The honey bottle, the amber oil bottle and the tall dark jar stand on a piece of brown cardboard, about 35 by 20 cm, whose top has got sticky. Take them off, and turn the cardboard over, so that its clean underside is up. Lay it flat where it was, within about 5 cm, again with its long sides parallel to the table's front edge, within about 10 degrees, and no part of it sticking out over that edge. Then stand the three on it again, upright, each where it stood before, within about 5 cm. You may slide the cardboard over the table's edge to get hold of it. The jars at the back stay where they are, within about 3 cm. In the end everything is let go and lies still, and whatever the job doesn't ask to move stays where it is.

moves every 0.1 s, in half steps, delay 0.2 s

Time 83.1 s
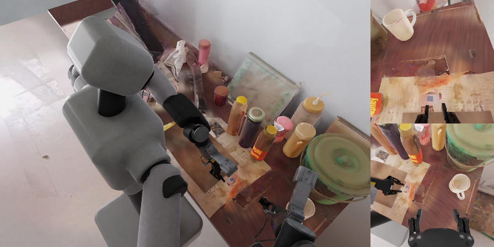C554 R572684306525583550586505449070e490653236 L546735351549583473424526440030e467674434

L481508531
L481508531
L479508530
L479508530
L478508528e493472525
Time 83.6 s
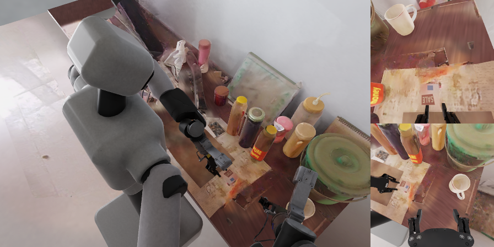C554 R572684306525583550586505449070e490653236 L542734357549583473424526440030e465670440

L478508528e494468523
L479508530
L479508530
L479508530
L479508530
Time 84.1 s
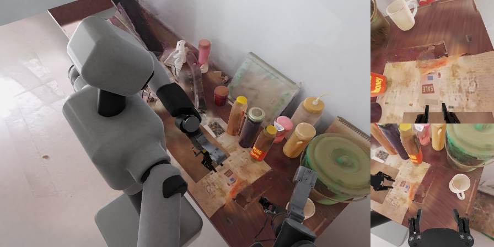C554 R572684306525583550586505449070e490653236 L538734362549583473424526440029e462666445

L478508528e487478520
L478508528e488476519
L478508528
L479508527
L485508519
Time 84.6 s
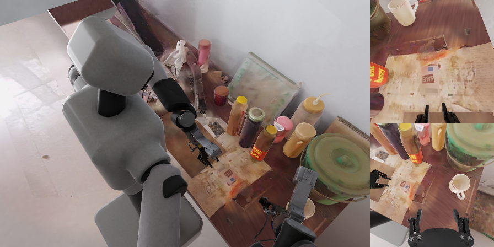C554 R572684306525583550586505449070e490653236 L534734367549583473424526440029e458662450

L491508511
L494508508
L494508508
L492508507
L492508507
L495508506
L495508506
L495508506
L495508506
L493508505
L493508505
L495508506
L498486503496498499500
L499466502488496499500
L500438526477494494540
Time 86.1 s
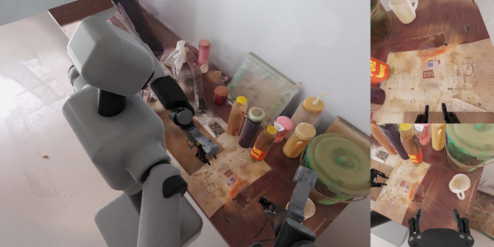C554 R572684306525583550586505449070e490653236 L532734370549583473424526440030e454660453

L504416554467492487540
L500424594466490486528
L494434607466490488509
L498442618467488490500
L504442618467488487500
